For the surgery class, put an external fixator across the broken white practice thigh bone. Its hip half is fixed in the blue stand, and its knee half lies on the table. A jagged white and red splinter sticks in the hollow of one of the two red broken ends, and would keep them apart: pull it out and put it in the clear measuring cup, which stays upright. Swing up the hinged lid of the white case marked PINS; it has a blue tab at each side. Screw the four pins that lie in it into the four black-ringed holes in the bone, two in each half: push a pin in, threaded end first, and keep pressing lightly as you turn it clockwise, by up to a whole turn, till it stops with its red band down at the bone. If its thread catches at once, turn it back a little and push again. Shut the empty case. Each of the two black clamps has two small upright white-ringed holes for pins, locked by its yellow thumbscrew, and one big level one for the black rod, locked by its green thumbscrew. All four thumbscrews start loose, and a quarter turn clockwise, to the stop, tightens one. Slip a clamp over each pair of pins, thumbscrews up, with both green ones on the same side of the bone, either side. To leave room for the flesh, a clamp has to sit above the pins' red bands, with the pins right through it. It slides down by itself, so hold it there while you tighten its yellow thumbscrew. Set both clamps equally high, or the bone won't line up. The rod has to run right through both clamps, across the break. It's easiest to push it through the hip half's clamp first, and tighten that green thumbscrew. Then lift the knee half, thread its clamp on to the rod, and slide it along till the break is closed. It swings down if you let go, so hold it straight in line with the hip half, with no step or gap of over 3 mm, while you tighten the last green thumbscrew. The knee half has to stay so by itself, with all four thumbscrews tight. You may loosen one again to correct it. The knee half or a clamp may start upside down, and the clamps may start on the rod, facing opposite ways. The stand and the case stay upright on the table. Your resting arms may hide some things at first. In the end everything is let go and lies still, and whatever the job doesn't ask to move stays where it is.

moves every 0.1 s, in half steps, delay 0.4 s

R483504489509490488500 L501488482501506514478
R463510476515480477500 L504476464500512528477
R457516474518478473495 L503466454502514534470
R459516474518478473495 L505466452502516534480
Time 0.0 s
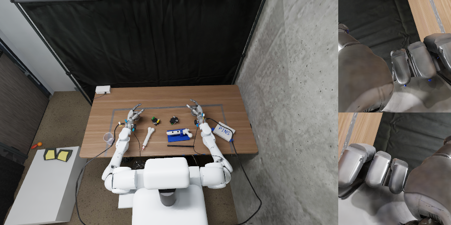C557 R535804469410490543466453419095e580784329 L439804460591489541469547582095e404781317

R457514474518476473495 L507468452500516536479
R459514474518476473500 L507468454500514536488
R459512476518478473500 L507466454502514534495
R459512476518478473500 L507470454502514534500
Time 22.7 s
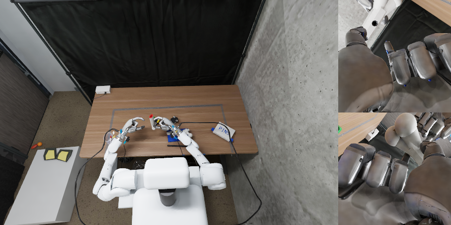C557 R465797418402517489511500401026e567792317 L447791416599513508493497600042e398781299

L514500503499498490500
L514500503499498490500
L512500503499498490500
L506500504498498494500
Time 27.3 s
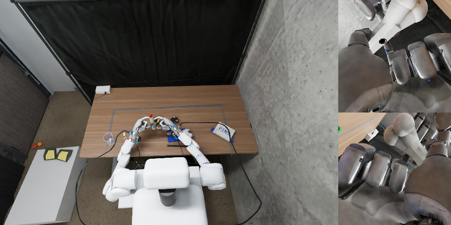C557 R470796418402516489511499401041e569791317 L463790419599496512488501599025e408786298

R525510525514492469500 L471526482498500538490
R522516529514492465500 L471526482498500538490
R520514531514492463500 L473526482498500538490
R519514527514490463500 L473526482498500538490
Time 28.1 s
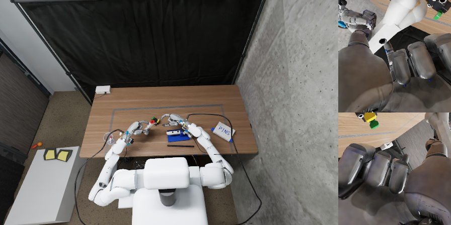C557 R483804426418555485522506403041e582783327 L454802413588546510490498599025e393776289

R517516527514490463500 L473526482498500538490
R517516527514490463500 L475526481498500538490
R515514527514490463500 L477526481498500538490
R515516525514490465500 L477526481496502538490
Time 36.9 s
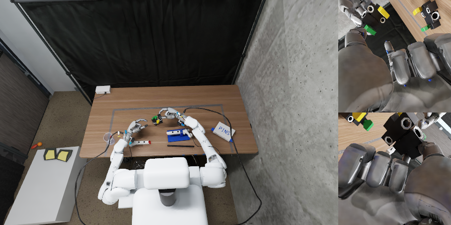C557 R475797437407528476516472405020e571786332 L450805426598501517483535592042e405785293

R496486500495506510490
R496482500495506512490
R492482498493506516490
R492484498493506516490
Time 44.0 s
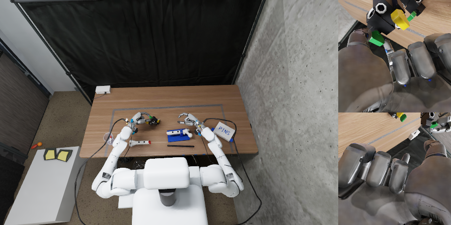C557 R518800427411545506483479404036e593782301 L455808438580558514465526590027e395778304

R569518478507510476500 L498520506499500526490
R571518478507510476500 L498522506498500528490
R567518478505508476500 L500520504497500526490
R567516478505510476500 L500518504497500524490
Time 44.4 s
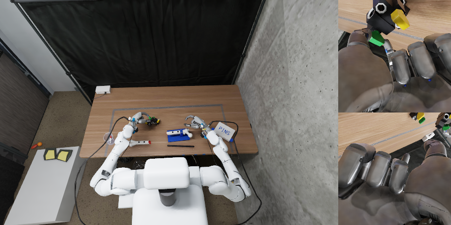C557 R531803423420559514474488404036e599776293 L453813440568572514460521589027e393776308

R571516480507510476500 L498520506497502526490
R567516480507510478500 L498520506497502526490e494486534
R567518478507510476500 L498520506499500526490
R569518478507510476500 L498522506498500528490
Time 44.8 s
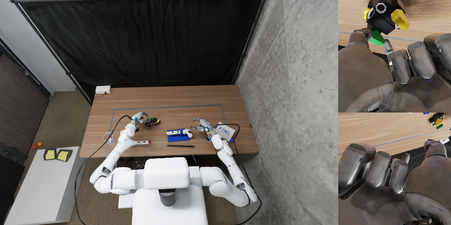C557 R544806420432570523467498406036e603771285 L452817441554583513456515589027e392774313

R567518478505510478500 L500522504497500526490
R567516478505510476500 L500522506497500526490
R569516478507510476500 L496522508497500526490
R567516480507510478500 L498524506497500524490
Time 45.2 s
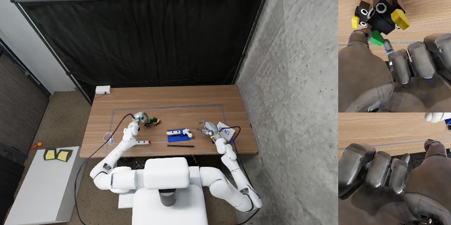C557 R557810416446578531461510409036e605767277 L450822442536592511454508588027e392772319

R569518480505510478496 L500514504499500514490
R573520478505512476500 L504506500
R571520480507512476500
R569522478507510478500
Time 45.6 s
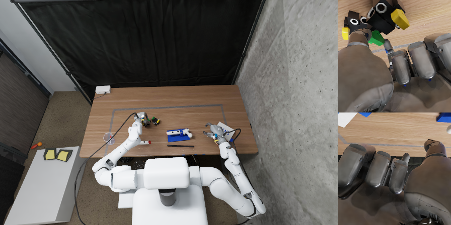C557 R571813412464584540458523412036e605762270 L449826444518598509453500588027e394771325

R573522478505510476500
R571522478505512478500
R571520478507512478500
R573522478507512476500
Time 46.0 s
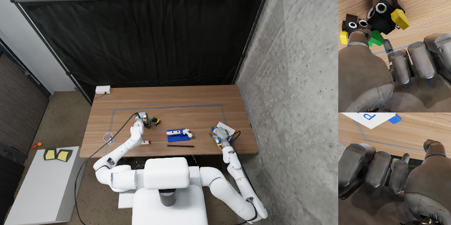C557 R582816409478586546457534416035e605760265 L450827444517598509453500588027e395771327

R569524478505510478500
R567524478505510478500
R569522478505512478500
R563522479505510480500
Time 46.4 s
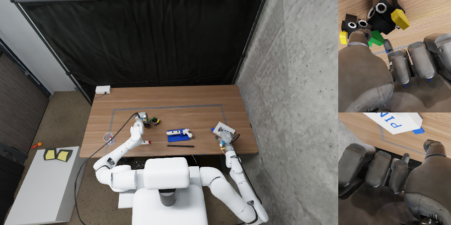C557 R596819405497585552458546422035e603759262 L449827444517598509453500588027e395771327

R541516486503506488500
R535514488503506490500
R533510490503506488500
R533512490503506490500
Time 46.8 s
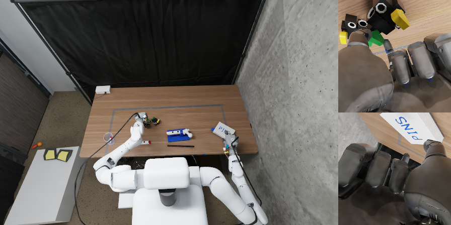C557 R609822401513582556461556427035e602759260 L449827444517598509453500588027e395771327

R528508494502504492500
R524508495502504492500
R520506495502504494500
R516506497502504496500
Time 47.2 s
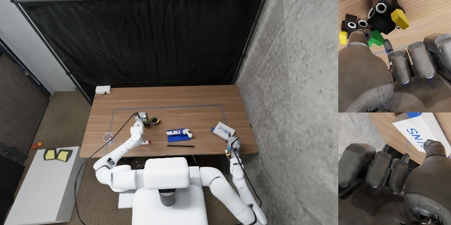C557 R614824399520580557462560429035e601759259 L449827444517598509453500588027e395771327

R518504497500504494500
R518504497500502494500
R516504497
R510504499
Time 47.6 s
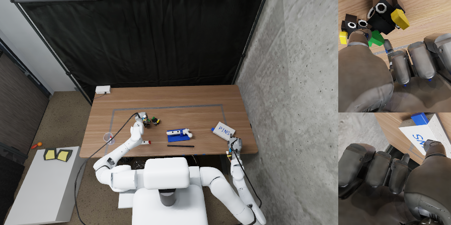C557 R618825398525578558464563431035e601760259 L449827444517598509453500588027e395771327

R506498502
R504496502
R504498502
R504498502
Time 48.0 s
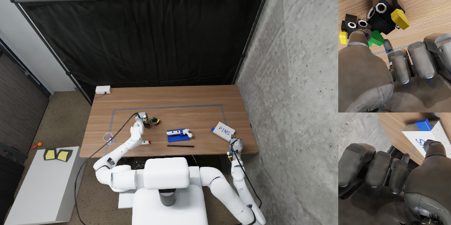C557 R620826397527577557465563431035e600761260 L449827444517598509453500588027e395771327

R504498502
R504498502
R504498502
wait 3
R502522500502502500500 L500514500
R504546502 L498528500
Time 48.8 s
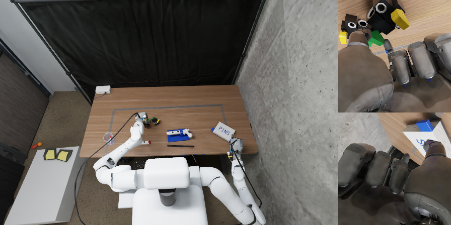C557 R621826397528577557465564431035e600761260 L449827444517598509453500588027e395771327

R504564502 L500536496
R504564504498500498500 L500534494498500498490
R509542515 L502526496
R513526523 L500520498
R520508533 L500510498500500500522
R522502535 L502504498500502500522
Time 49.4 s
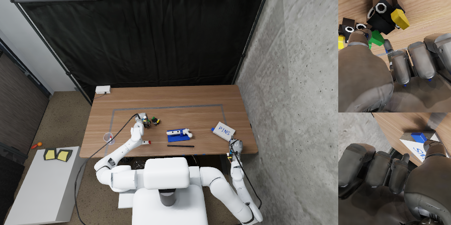C557 R623835398529576558465565432035e599765264 L449832444518598510453500588027e396772326

R516476529492500506500 L502502498498502498518
R511450523483500509500
R511426525481498509500
R515422527479498509500
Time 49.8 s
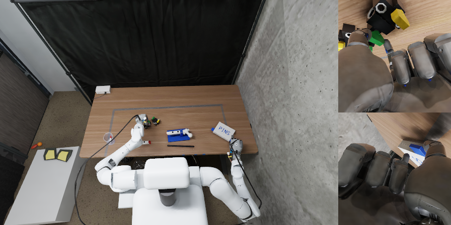C557 R626839403529577557465564432035e601767269 L449834444518598510453500588041e397773326

R520428531479498509500
R524430537479498509500
R528442542482498507500
R532448546484498507500
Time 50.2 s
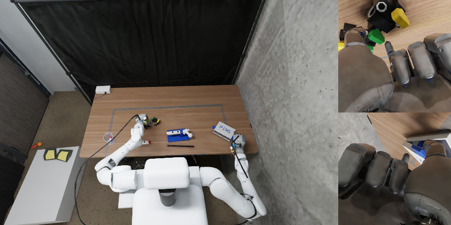C557 R629830407522587544459550423035e607760271 L449834444519598509453501588044e396773326

R530462540486500505500
R530468538488500503500
R526478534488500505500 L500474500
R526482536488500505500 L500448500
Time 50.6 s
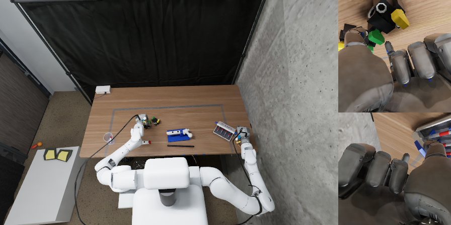C557 R633821414514594531457534417035e614752277 L449834444519598509453501588044e396773325

R528486536490500503500 L508440508504510506500
R528490536488500503500 L515450511505520510500
R526496534488500505500 L522472505503528512500
R526498534488500505500 L522484503501528512500
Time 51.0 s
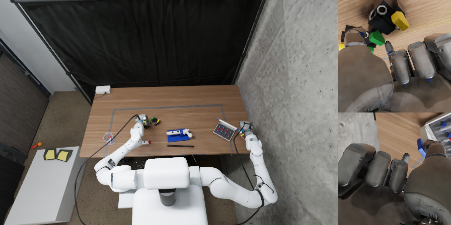C557 R638817420510597522455524414035e618748286 L449831443519598507453502588044e395771326

R526504532488500505500 L522492505501530514500
R528506532486500505500 L522494507501534516500
R528508532486500503500e494506568 L522496507501536516500
R528508532488502503500e488518565 L520494509503536518500
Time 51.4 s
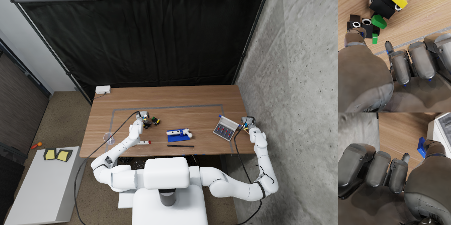C557 R642815426506599514455515412035e620745297 L453825444513599507468498595044e391767329

R516482533496502506500 L522496509503536518500
R514456531 L524496507501534516500
R513440525 L520496507501532514500
R511444515e497502510 L518494509501528512500
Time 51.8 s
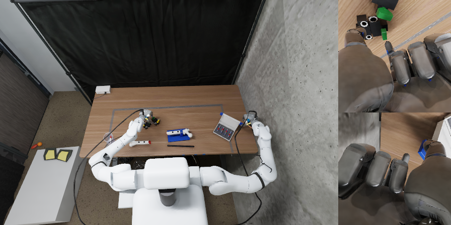C557 R648817431503600503454504411035e620742309 L458824444503600505493495600044e390762333

R507454510e496510506 L514494509501522510500
R501468510 L510496507502512506500
R502484506 L514496505501518510500
L524498503501530514500
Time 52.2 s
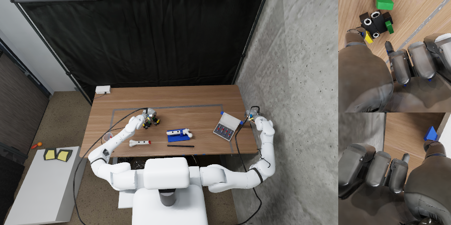C557 R650808435502600502455503411035e619742315 L462824445494600506517495598044e389758337

R498504500e494518500 L518494505501522510500
R498504498e494522500 L514494509502518508500
R496500502 L514498507501522510500
L518496505501522510500
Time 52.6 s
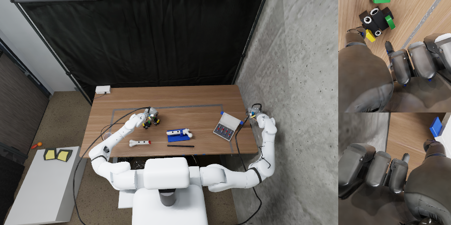C557 R651804437501600504454504411035e619743315 L465824445488599508532496595044e391755341

L516494507502520508500
L518496507502522508500
L518496507501522510500
Re494516500 L514496505502516508500
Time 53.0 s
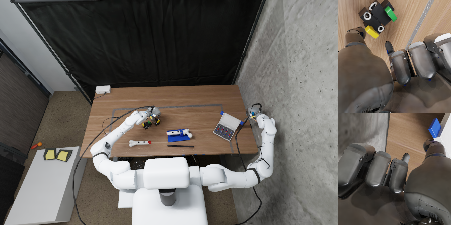C557 R650804436501600504454504411035e618745315 L467824446483598510544498590044e393753347

Re496514500 L508496504502508504500
R496496504
hold
hold
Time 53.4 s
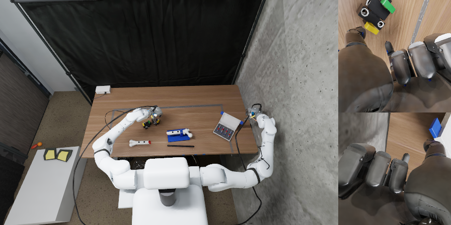C557 R651805436502600503454503411035e618746316 L470823446479597513556501583044e395750351

hold
hold
hold
hold
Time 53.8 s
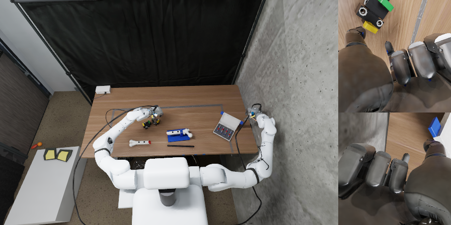C557 R650804437501600504454504411035e618747316 L470823447478597514557501582044e396750352

hold
R478494497502486492490 L498520500
R454490495505474484490 L498542502500498498500
R444488493505468482489 L496550498
R443490489505466482492 L496546496
R445488489505466482500 L498538498
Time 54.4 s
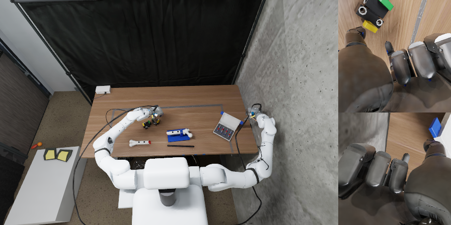C557 R649804437503600504457505410029e618747315 L470823447479597515557500582044e396750352

R445488489503466484500 L500536498
R446492491503464484500e500498498 L500522498
R450496493503464484500e500502504 L498510498
R452504497503466488500 L498502500500500500460
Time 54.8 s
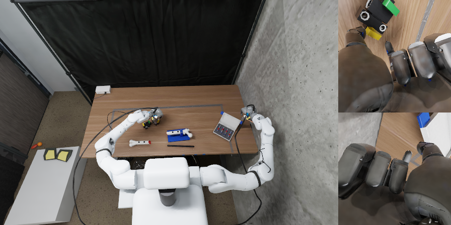C557 R638801435514598511480513403016e619746311 L470832447479597514557500582044e398753351

R456514500503466488500 L498500500500500500460
R464534496499464488500 L498502500500500500477
R466546494497464490500 L498502500500500500477
R470550494497466490500e490510541 L498502500500500500477
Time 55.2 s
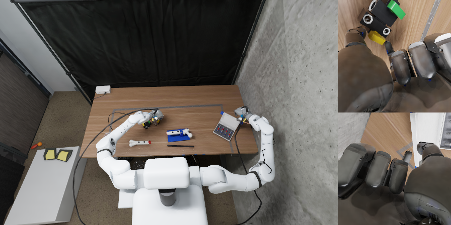C557 R627800434521596517507516402016e619744311 L470834447479597514557500582027e399754351

R468550496497466490500e488518543
R460544502496466494500
R460540504496464494500
R462544502494464494500
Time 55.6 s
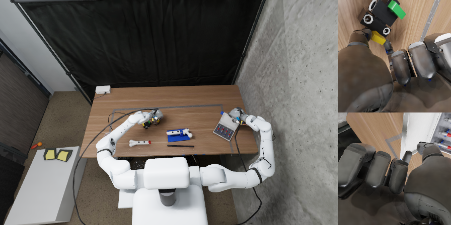C557 R621808433526594522533513407016e619742317 L470834447479597514557500582027e399754351

R460546502492466494500
R462544502492468494500
R464536502492472496500
R470530502494478496500
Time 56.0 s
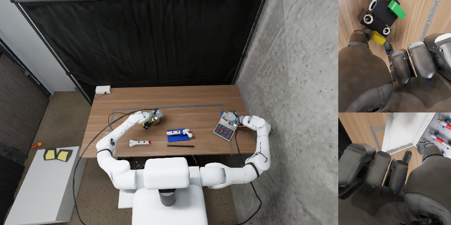C557 R614818432525593526557507418016e616744326 L470834447479597514557500582027e399754351

R480516503496488498500
R486514501496490498500
R490516499496490498500
R486518499496490500500
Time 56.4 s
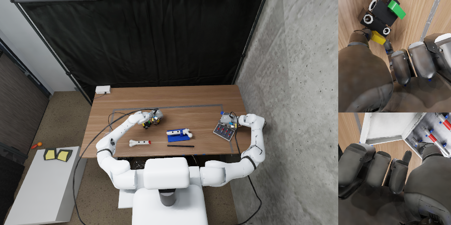C557 R608826432524593526572500431016e613744335 L470834447480597514557500582027e399754351

R488516497496492500500
R490514499496492498500
R490514499498492498500e497488514
R490514499498492498500e497488514
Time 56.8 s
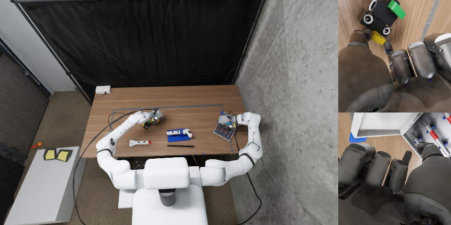C557 R606829432524594526577498436016e611744339 L470834447480597514557500582027e399754351

R502514494496494496500
R502508496
R498504498
R500504498
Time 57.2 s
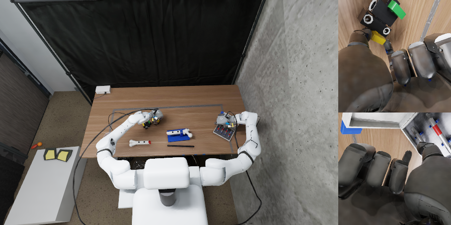C557 R603831432524594526580496441016e610743342 L470834447480597514557500582027e399754351

R500504498
R500504498
R502502496
R502502498
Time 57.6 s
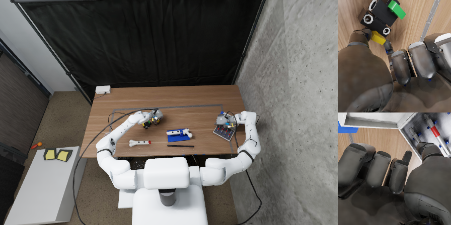C557 R603832432524594525581495442016e610743343 L470834447480597514557500582027e399754351

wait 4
R498520496500496500500 L498486496500502500490
R496542492498494500500 L498470494500506500490
R495542490 L503472482500522500490
R494530496 L507474478502534498490
R498520500 L501484476502538498490
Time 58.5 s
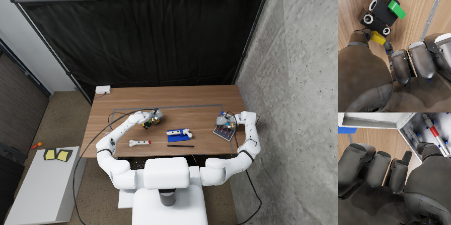C557 R604833432524594526581495442016e609743343 L469834447479597514557500582027e398753352

R498520498 L497490474502538500490
R498512498 L499490474502540500490
R498508498 L503488474502540498490
R498504498500500500491 L505486474500538498490
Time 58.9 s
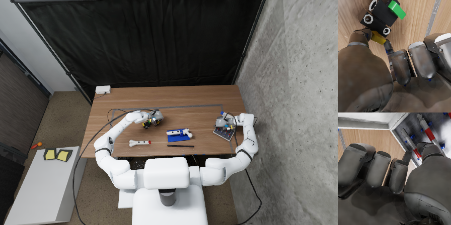C557 R603840430524594525582494444016e608745345 L469832441482597518573501569027e397750353

R498502498500500500491 L506488472500538498490
Re502490504 L506488472500540498490
Re502488506 L506488472500540498490
R504502498 L507486474502538498490
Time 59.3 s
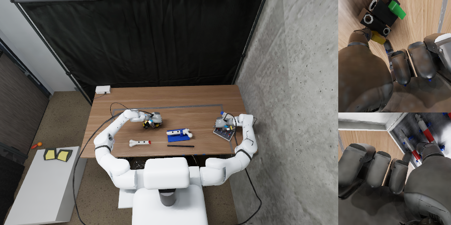C557 R603841430523594525582495444008e607746345 L468832434488597522589501546027e398745356

L507488476502534500490
L509490482500524500490
L511494489500518498490
L508500492500514498490
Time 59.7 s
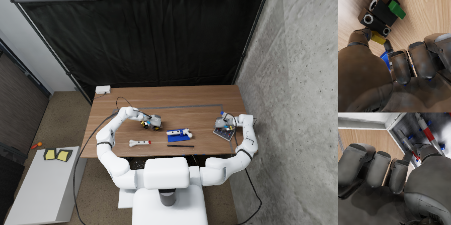C557 R602841430523594525583495444005e607745345 L468832428495597525598500520027e402741361

L508500494500510498490
L508502498502506498490
L510504503
L510508503
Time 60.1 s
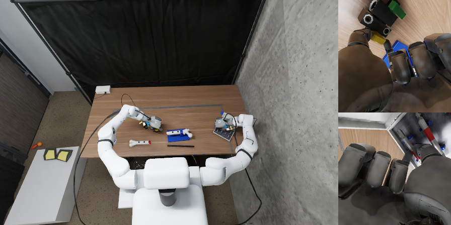C557 R602841430523594525582495444005e607745345 L468833424498597525600501506027e404739363

L510504501
L508500500500502498522
L506500500500502500522
L506498500500502500518
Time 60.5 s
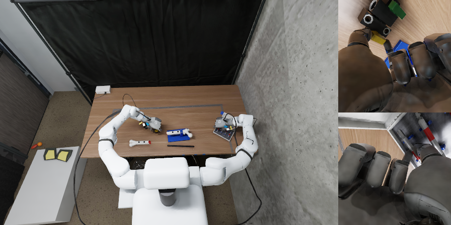C557 R602841430523594525582495444005e608745345 L468834424498597525600501504027e405739364

L510494501
L508494502
L508494502
L506496500
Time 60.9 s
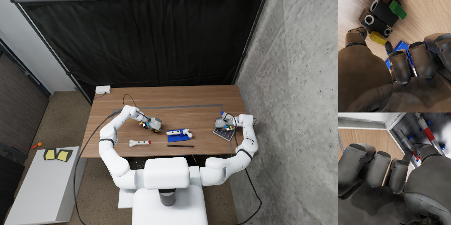C557 R602841430523594525582495444005e608745345 L468835424498597525600501503043e406739364

hold
hold
hold
hold
